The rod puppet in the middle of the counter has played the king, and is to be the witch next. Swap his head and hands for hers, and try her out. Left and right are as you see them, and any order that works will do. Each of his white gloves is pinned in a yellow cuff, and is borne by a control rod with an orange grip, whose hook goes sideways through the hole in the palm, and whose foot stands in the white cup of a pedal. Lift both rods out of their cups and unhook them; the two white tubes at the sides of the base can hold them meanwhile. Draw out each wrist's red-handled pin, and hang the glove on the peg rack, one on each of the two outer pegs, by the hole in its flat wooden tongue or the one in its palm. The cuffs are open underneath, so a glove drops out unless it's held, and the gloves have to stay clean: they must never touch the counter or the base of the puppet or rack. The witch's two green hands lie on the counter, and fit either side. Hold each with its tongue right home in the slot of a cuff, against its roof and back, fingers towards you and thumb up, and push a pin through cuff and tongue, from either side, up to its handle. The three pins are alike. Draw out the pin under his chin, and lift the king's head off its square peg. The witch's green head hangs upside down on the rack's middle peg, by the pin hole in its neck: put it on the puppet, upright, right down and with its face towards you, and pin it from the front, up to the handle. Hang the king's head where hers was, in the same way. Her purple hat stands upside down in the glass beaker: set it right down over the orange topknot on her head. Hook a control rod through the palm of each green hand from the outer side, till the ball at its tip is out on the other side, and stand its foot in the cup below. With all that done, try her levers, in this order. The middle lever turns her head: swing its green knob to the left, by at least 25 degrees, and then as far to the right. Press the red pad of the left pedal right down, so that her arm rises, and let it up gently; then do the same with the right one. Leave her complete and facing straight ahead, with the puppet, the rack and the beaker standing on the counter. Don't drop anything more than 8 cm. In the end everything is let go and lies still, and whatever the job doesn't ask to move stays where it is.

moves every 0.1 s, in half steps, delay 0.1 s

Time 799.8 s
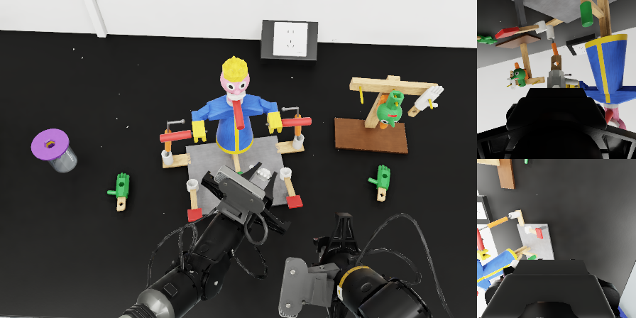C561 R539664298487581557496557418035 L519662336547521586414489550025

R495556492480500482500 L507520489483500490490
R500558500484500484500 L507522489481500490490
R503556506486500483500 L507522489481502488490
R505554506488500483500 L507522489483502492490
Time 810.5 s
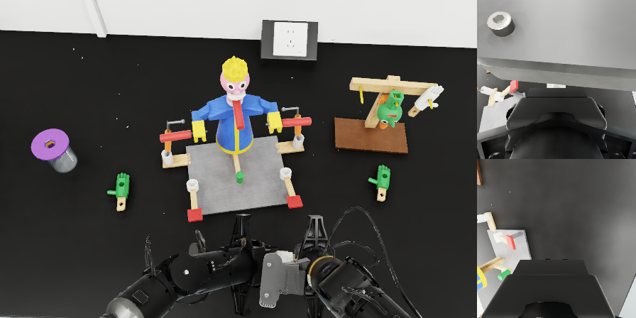C561 R536682303493588547500547412016 L523683303568566532500544410027

L500500500500500500516
hold
hold
hold
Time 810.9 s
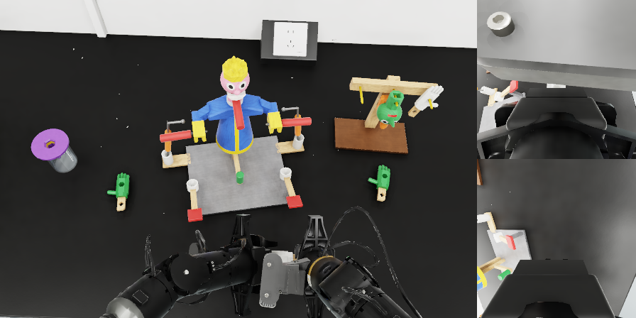C561 R536682302493588547500547412015 L523683303568566532500544410044

hold
L485486494
L470472487
R509482523509506507490 L462464482
R519464546518514514490 L462458482
R520458552520514516490 L470466485
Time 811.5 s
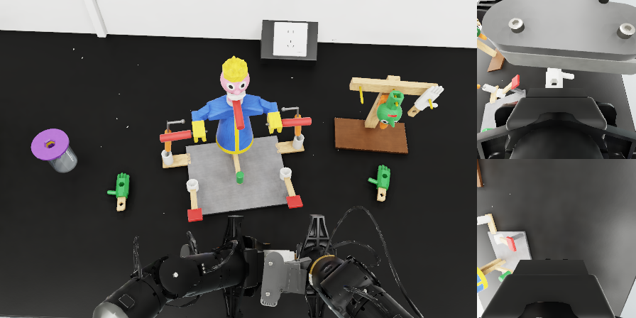C561 R537682304494587548498548412015 L519680301568566532499544410044

R512456555523518522490 L456470501509494507486
R508458555523520528490 L439472515515488512486
R505464548519518524490 L442478520515488512492
R501466548519518528490 L443484545524484513500
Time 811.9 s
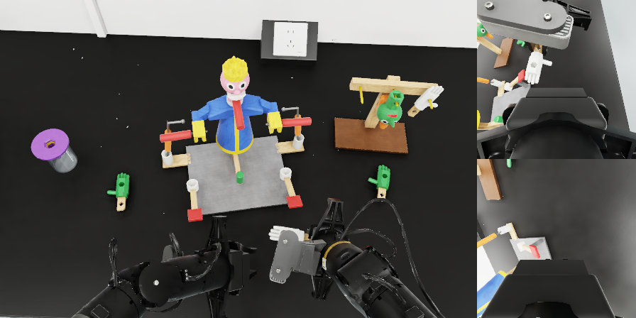C561 R541677313491581557482555419015 L511674299565568535499547412031

R498468551520520534490 L441488567530478515500
R492474541517516530490 L454490559528482513500
R493478543516518532490 L457484567532482513500
R493484547516520536490 L456478575538480514500
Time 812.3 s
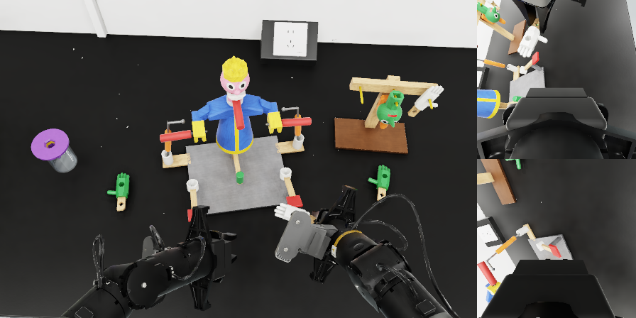C561 R542674318487576564468558425015 L504674306558568546501555416030

R496484553519524542490 L453470588546480515500
R496480557521526546490 L454462594552480514500
R498474559523526548490 L460458593554482512500
R501468560525526548490 L466452592556484512500
